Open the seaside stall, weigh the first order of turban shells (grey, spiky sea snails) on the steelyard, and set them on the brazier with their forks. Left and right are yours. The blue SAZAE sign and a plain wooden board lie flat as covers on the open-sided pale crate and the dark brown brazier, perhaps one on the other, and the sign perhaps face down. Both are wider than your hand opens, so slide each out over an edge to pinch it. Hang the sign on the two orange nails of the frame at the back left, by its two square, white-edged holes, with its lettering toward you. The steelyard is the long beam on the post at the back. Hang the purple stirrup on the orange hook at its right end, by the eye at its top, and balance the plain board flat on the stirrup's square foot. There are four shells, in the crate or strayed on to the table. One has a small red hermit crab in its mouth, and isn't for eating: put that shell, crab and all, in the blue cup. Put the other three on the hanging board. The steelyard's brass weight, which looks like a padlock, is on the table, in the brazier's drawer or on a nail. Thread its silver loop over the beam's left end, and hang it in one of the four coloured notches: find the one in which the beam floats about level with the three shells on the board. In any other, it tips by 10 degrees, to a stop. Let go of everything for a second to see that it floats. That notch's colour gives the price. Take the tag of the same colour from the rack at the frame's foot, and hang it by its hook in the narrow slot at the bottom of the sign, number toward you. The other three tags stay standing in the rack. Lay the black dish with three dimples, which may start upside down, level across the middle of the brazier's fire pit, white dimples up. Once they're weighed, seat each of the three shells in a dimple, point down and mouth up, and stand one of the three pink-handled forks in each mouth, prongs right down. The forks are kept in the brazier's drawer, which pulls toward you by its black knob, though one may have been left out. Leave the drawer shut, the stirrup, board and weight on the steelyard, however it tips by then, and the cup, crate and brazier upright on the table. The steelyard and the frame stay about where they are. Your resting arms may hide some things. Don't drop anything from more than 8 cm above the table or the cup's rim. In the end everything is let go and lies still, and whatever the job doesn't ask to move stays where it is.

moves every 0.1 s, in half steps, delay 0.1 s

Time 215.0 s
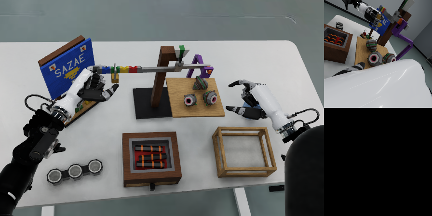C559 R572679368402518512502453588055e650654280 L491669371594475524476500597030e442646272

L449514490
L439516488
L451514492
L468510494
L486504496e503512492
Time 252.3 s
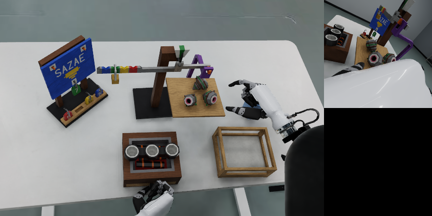C559 R572679368402518512502453588056e650654280 L519719313495567574600498508013e463666218

L506500450
L506500438
L507500430
L507500430
L505500442
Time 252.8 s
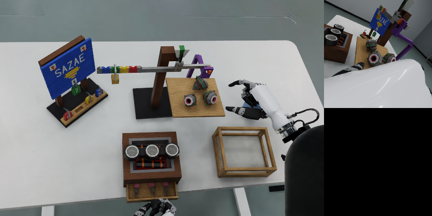C559 R572679368402518512502453588056e650654280 L520719300495567574600498508013e462661211

L506500452
L503500474498500500527
L501500490498500500527
L500500498500500500517
hold
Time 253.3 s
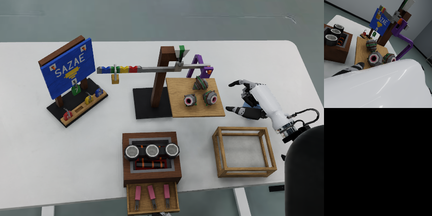C559 R572679368402518512502453588057e650654280 L521719293495567574600498509029e462657206

hold
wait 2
L500494498
L500488498
L500470500
L498458502
